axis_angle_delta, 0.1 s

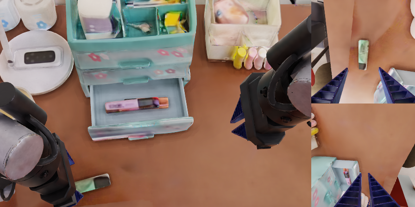R 426 -142 145, 17 17 -97, -98 1 -17, 16. L 384 167 63, 3 -18 -98, 98 22 -1, 68. Camera 143 38 859, 43 -5 -90, -11 -99 0

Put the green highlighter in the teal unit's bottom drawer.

right position: 0.0 0.0 0.0; rotation: -0.22 0.44 -0.87 0.1; gripper: 1.6
left position: 0.1 0.1 -0.5; gripper: 4.1
